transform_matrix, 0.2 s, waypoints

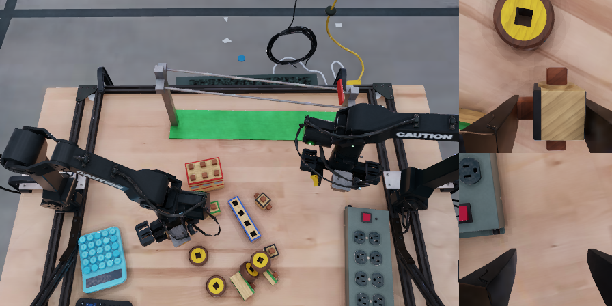R 11 -240 130, -25 5 -97, 22 98 0, 56. L -91 147 44, -22 -10 -97, -45 89 1, 43. Camera -304 2 1023, 41 1 -91, 0 -100 -1
right matrix: -0.944 0.219 -0.246 0.011 0.213 0.976 0.054 -0.240 0.251 -0.002 -0.968 0.130; gripper: 0.056
left matrix: -0.866 -0.451 -0.216 -0.091 -0.440 0.892 -0.099 0.147 0.237 0.009 -0.971 0.044; gripper: 0.043

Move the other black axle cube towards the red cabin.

right matrix: -0.945 0.217 -0.245 0.011 0.211 0.976 0.052 -0.240 0.251 -0.003 -0.968 0.130
left matrix: -0.848 -0.487 -0.212 -0.071 -0.474 0.874 -0.109 0.171 0.238 0.008 -0.971 0.031; gripper: 0.000
